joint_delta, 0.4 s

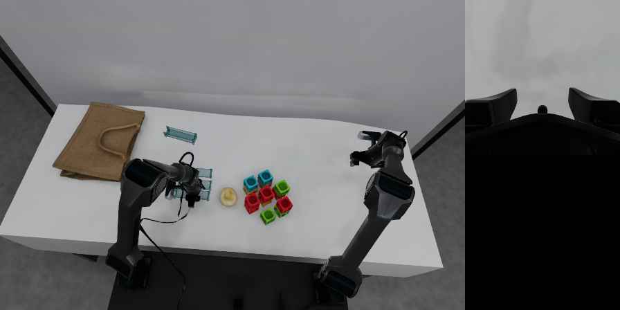R joints -29 129 -97 7 54 -25, 442 -483 133, 17 -1 -99, 5 100 0, 69. L joints -25 123 -55 3 23 -118, 306 165 26, 6 -1 -100, -100 -2 -6, 38. Camera -121 2 1101, 50 2 -86, 7 -100 2

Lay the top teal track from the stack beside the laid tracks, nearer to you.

R500500500500500500501 L497517500504495495496
